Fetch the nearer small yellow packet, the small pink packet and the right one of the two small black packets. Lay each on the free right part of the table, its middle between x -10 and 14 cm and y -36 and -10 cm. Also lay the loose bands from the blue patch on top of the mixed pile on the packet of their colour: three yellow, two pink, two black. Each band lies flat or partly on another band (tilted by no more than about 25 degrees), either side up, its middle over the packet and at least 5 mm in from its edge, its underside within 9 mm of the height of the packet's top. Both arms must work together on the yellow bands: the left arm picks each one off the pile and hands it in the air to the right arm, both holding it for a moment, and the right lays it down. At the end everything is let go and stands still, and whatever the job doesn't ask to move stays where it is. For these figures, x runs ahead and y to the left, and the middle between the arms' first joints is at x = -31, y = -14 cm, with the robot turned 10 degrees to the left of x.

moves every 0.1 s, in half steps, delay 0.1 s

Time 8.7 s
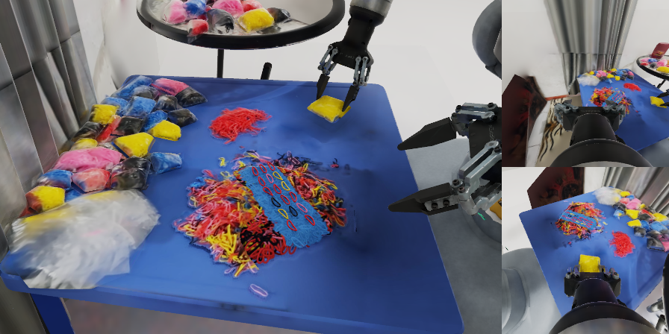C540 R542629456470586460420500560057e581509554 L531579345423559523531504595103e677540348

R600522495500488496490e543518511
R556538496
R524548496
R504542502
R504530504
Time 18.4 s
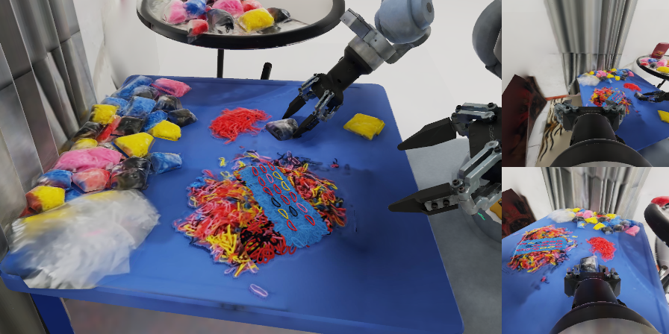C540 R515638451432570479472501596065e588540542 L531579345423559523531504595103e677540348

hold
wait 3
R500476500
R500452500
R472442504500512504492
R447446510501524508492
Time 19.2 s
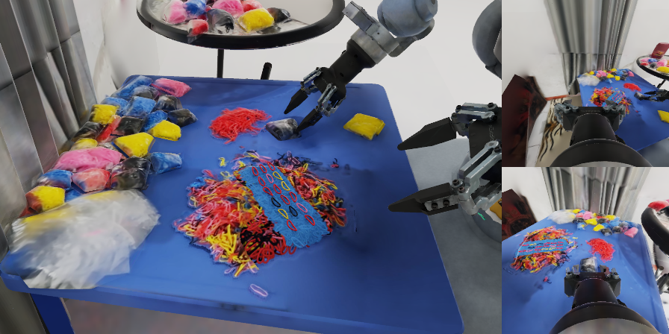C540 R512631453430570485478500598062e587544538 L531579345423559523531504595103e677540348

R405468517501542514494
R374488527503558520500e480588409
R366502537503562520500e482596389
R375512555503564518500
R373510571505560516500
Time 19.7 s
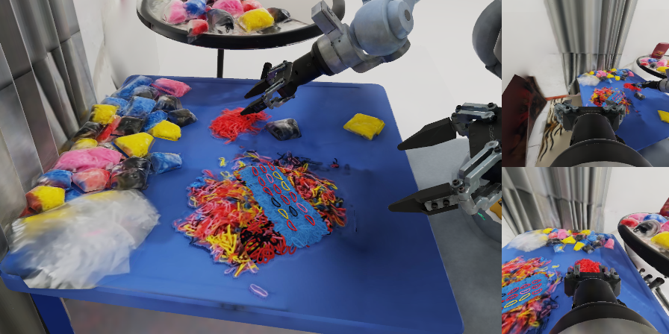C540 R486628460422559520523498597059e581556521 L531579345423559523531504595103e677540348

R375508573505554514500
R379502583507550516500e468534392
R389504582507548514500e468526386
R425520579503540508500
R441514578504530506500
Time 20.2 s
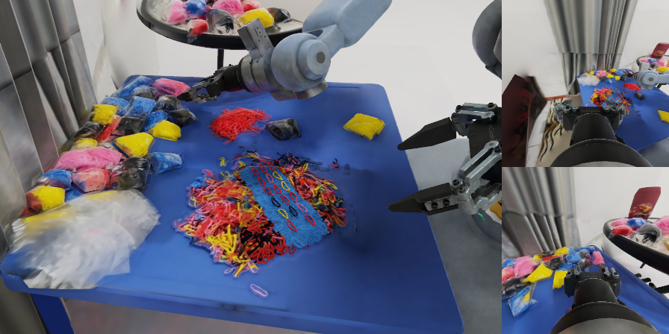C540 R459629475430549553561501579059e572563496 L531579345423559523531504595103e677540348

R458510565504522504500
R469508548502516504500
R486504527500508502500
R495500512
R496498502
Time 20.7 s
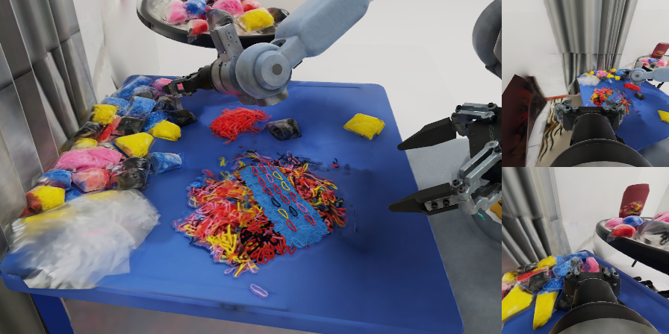C540 R453631485436546561569501572059e566562489 L531579345423559523531504595103e677540348

R496496500
R496496500
R496496500
R496496500
R496496500
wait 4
R501506514498498498500
R502512526496496496500
R502518536493496492500
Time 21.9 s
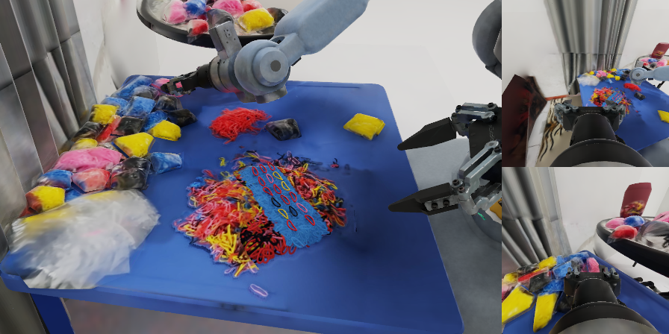C540 R452632488435548559568502573059e566561491 L531579345423559523531504595103e677540348

R502522530491494491500
R495520520491496491500
R495524514491500491500
R492518507493500492500
R493514509495500492500
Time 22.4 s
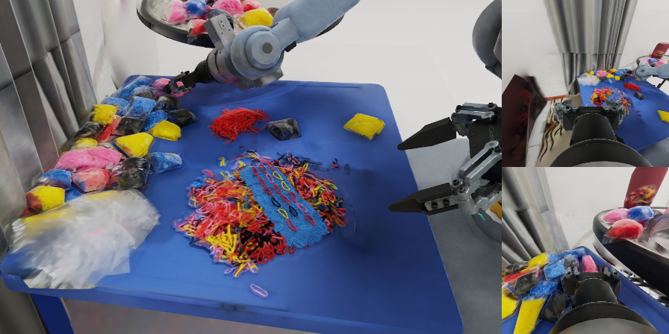C540 R451637492438557554566502575059e567561496 L531579345423559523531504595103e677540348

R496508504498502496460
R500502504500502500460
R502502498500500500460e492494507
R504504500500500498460e493492509
R502502502500500498460
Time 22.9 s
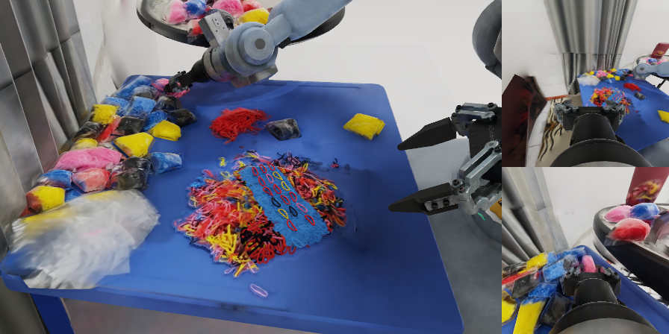C540 R451638493439559553567502574041e566560497 L531579345423559523531504595103e677540348

R502502502500500500460
R502502502
R504504502
R504504500
R504504500
R504504500
R504504500
R504504500
R502504500
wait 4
R506488496509500507490
R509472489517500517490
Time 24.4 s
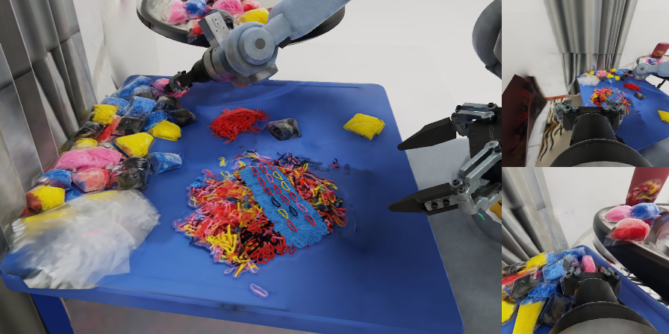C540 R451637493438556555567502574040e566560497 L531579345423559523531504595103e677539347

R519468459509498509490 Le508472469
R524466436498498498490 Le511462459
R527464422489490493490 L504504502
R536474417485482487490 L502502502
R561484426491460493490 Le504474474
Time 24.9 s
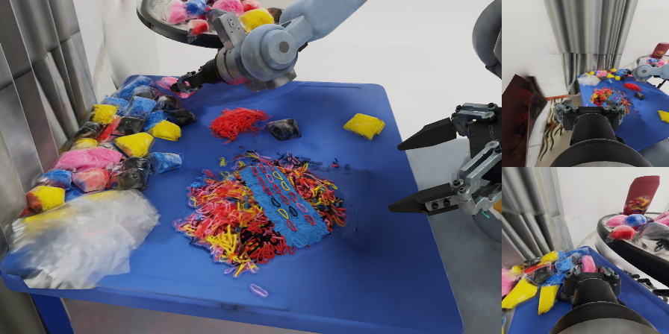C540 R459631479436558550562500578040e571560501 L531579344422559523531504595103e678535342

R575486429496442500490 Le506468466
R595498431500434498490e596496614 L504504502
R593492423498432500490e589482602 L502502502
R595490429496432500490 Le502478478
R596492443500434500490 Le502474474
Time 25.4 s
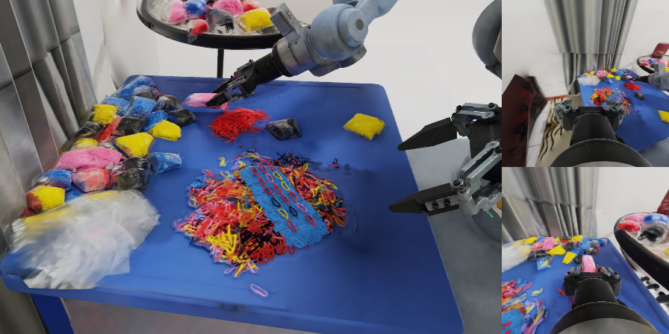C540 R481630461419559503504501600040e589555527 L531579344422559523531504595103e677531336

R595490449500434500490 L499518514498508496460
R597494453500434500490e550434581 L492530523498512494460
R598494467500434502490e549432573 L481556541493524490460
R602496471500436500490 L472578558491534487460e414502386
R599496483502436500490 L467594570491542483460e381502368
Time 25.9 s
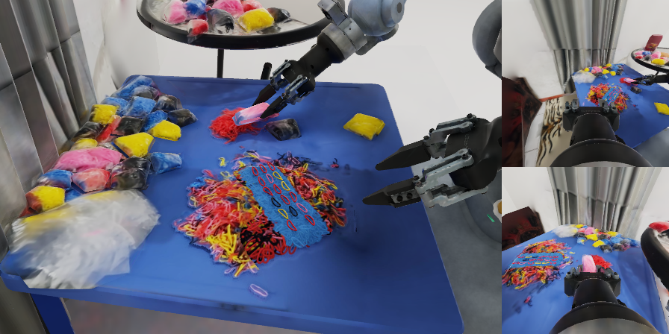C540 R504630452430559460451501587040e599540545 L527589352430564532546506589052e667531323

R597492483500434500490 L467602572489544481462
R594492491500436502490 L467602572489544481477
R592496496502438502490e516460523 L465600573489544481490
R572510497502450502490e511484509 L463600569489542483500e326518442
R546518501500464502490 L461600569489542483500e330530472
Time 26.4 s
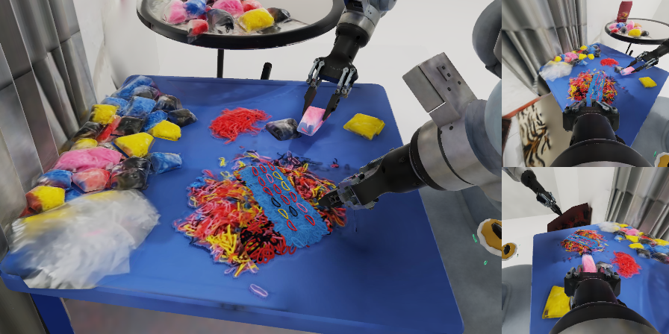C540 R529629447463559428412501547040e602528554 L520614371458578547577503564014e634535301

R522536502500482500490 L466590558491530489500
R500546504 L465576547496514494500
R498536502 L479554538500504496500
R500524504 L484538525
R496510502502500502515 L493518511
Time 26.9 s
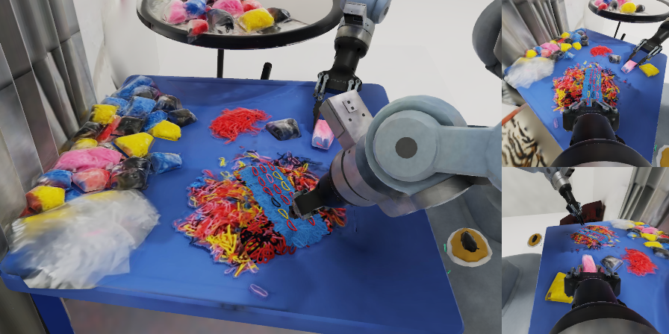C540 R532638447468559426408501540040e601531552 L513631382470582549585500552014e612544302

R498502500500500502515 L498508504
R500500500500500500513 Le491492493
R498500500500500500505 Le491492493
hold
R496498500
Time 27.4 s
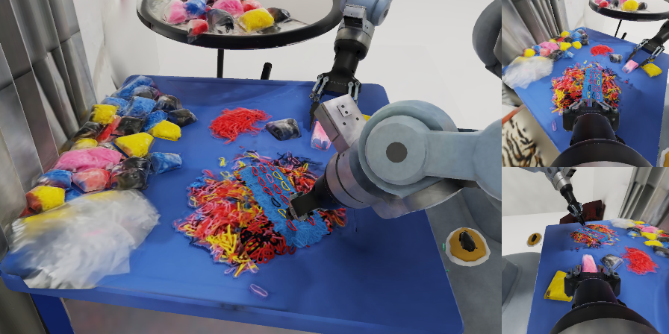C540 R532638447468559426408501540054e601531552 L513632382470582549585500552014e610545302

R498496498
R496496498
R498498498
R498498498
R498496498
R496496500
R496498500
hold
R496498500
R498496498
R498496498
R498496498
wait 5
L498502504
L496504506
L495504510
L495506510
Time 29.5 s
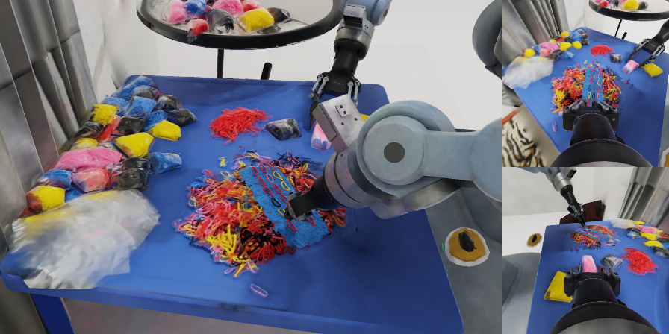C540 R532638447468559426408501540054e601531552 L512632383470582549585500552014e609545303

L497504510
L497506508e488498499
L495506510e484496497
L497508508
L498506506
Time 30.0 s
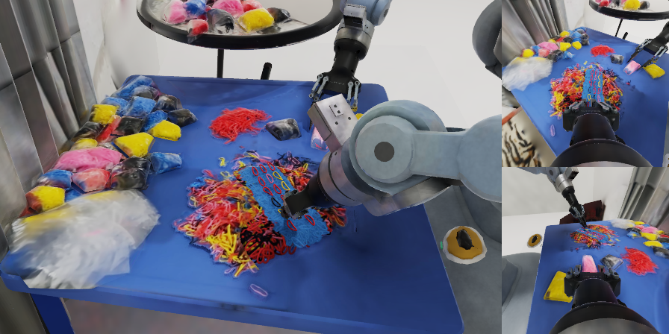C540 R532638447468559426408501540054e601531552 L511633385470582549585500552014e607546303

L498506504
L498506504
L498508504
L500510504
L500510504e490494495
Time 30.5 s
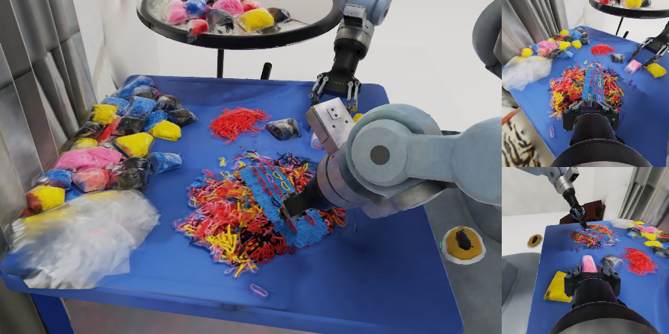C540 R532638447468559426408501540054e601531552 L511635385470582549585500552014e606546304

L502510502e490492495
L500500500
L500500500
hold
hold
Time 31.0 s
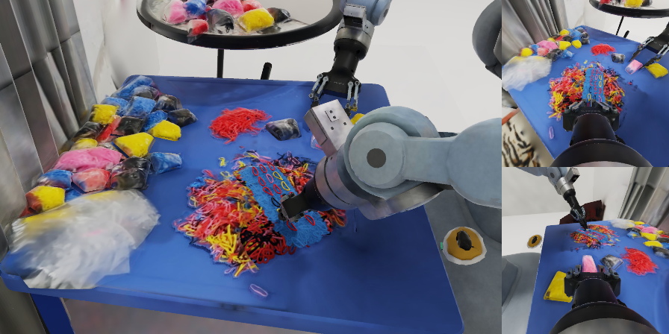C540 R532638447468559426408501540054e601531552 L511636386470582549585500552014e605545303

L504502502
L504504504
L504502504500502500491
L504502504500502500491
L502502502500500500494
hold
Le496494496
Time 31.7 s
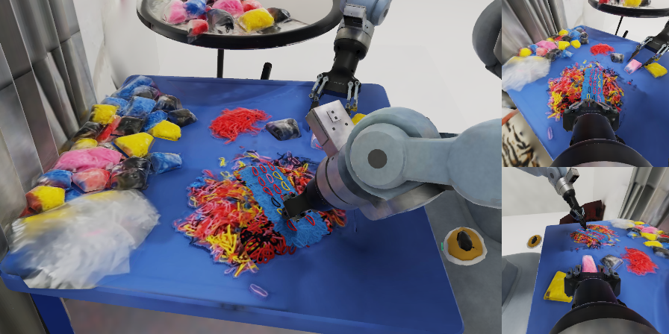C540 R532638447468559426408501540054e601531552 L511636386470582549585500552006e605545303

Le496494496
hold
R500480500 L504480504
R500458500 L507462508500502500500
R503448488504494500462 L531462544500520502500
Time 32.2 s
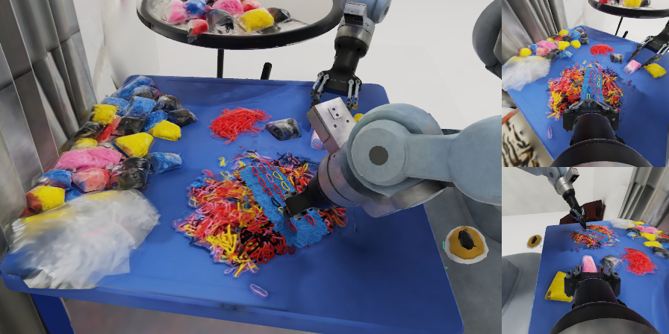C540 R532634448468560426408501540054e601530553 L512633387470582549585500552006e604544302

R510452475510488497462 L558476578500536500500
R515464463516480497472 L573482603502544500500
R517478459520474497491 L573482605502544500500
R519484451522472494500 L576484609502544500500
R521486450524472494500 L574484607502544500500
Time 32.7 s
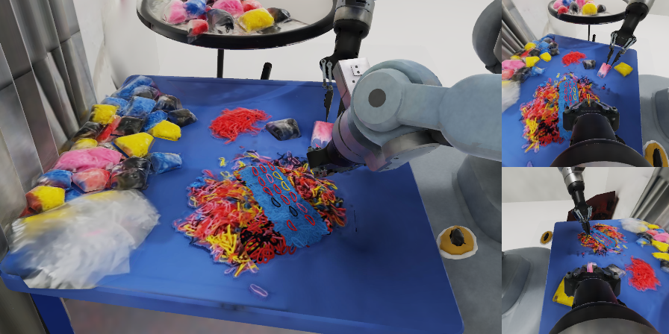C540 R535629441484573433403499523017e596527553 L529629408489582556598500519006e597544303

R519486455520476495500e458522477 L562486590502538500500
R517490461518478495500e458522475 L549486575502532502500
R510494471512486497500 L532490550502520502500
R505492480506490500500 L520492535502512500500
R510500493504494498500 L509496515500506500500
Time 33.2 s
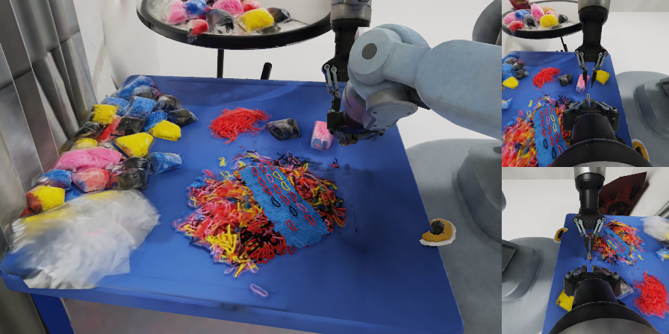C540 R539626433496582443400500507017e587530548 L540627424503582558600500495007e590548308

R504500496 L503498508
R504500498
R504502498
R504502498
R504502498
R504502498
R504502498
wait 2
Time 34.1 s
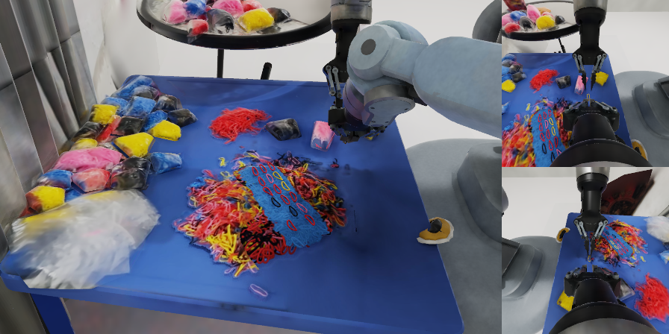C540 R539626432497582443400501506017e586531547 L540627424503582558600500494007e589549309

hold
R499500492
R499500486
R499500484
R497500492
R497500492
R497502490
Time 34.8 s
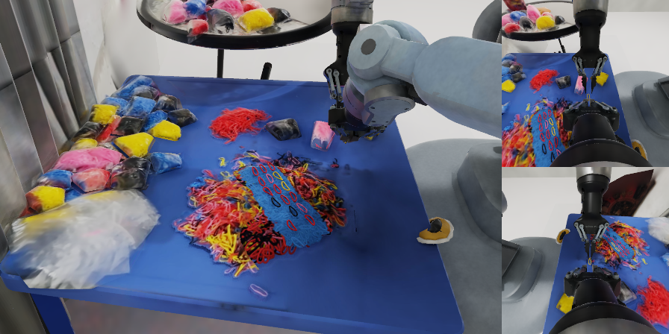C540 R539627430497582443400501506017e585532546 L540627424503582558600500494007e589549309

R497500486
R497500490
R500500494500502500488e490494499
R498500498500502500488e492492501
R498500500500500502492
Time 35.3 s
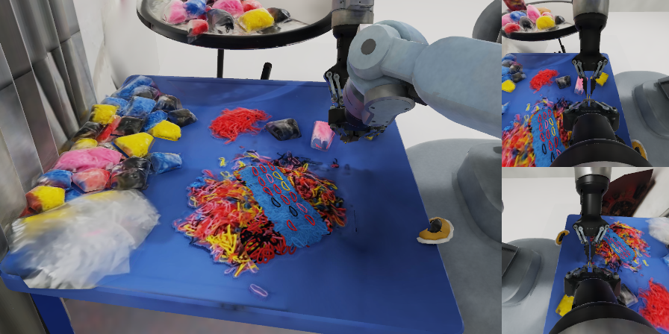C540 R539627427497582443400501507006e583533545 L540627424503582558600500494007e589549309

hold
hold
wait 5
L500500500500500500509
L500500500500500500509
L500500500500500500507
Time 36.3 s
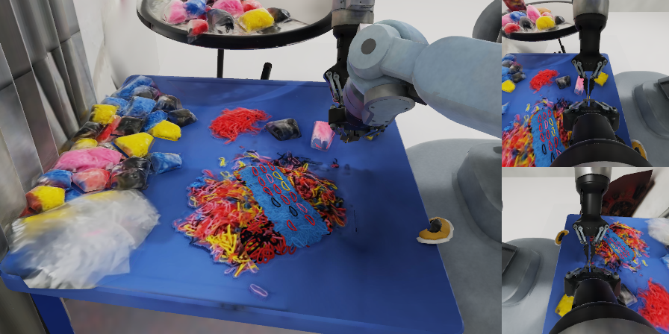C540 R539627427496582443400500507007e583532546 L540627424503582558600500494013e590549309

hold
R506500524 L496500478500492500500
R511502547e518468527 L493502458500484500500
R541508577e547454543 L465510434498472500500
R564508590 L439516428500462500500
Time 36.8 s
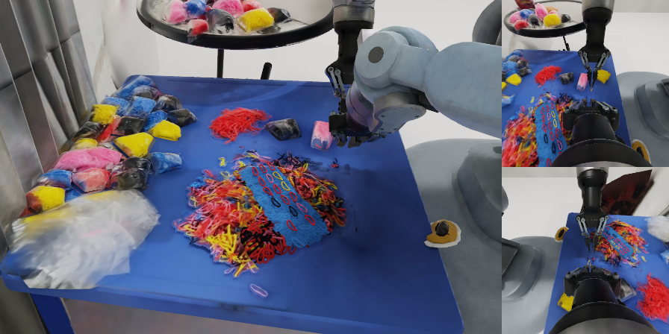C540 R541627436496582443400500507007e588527550 L537627418496581558600501505014e594547306

R580512589 L422522419500456498500
R578512579 L418526417498456498500
R556520552 L427522431498464500500
R534532532 L442518444500470500500
R513528513 L463514464500480498500
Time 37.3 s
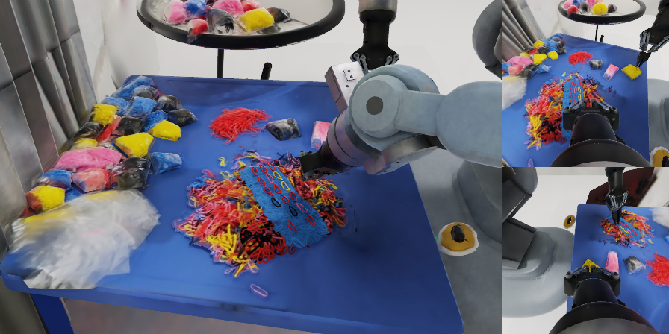C540 R557632453496582443400500506007e601517558 L517632400476582553592501540014e601546304

R505524510 L476510476500486498500
R498512502500500500510 L487504491500494500500
R502506500500500498510e506510498 L498502498
R500504502500500500508e508508499
Le494494496
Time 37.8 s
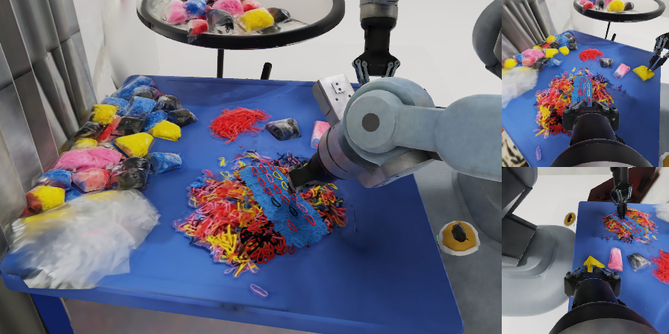C540 R558634453497582443400500506015e602518558 L515633398474582551590501544014e601547304

Le494494494
hold
hold
hold
hold
